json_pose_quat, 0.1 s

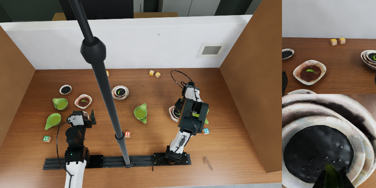R 286 -352 75, -2 0 -100, -64 -77 2, 10. L 242 255 191, 100 3 -8, 3 -100 2, 101. Camera -175 -49 995, 55 -4 -83, -4 -100 2
{"right": {"position": [0.286, -0.352, 0.075], "rotation": [0.005, 0.940, -0.341, -0.009], "gripper": 0.010}, "left": {"position": [0.242, 0.255, 0.191], "rotation": [0.002, -0.734, -0.019, -0.679], "gripper": 0.101}}

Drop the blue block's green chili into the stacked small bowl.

{"right": {"position": [0.289, -0.353, 0.076], "rotation": [-0.002, 0.942, -0.336, 0.003], "gripper": 0.000}}
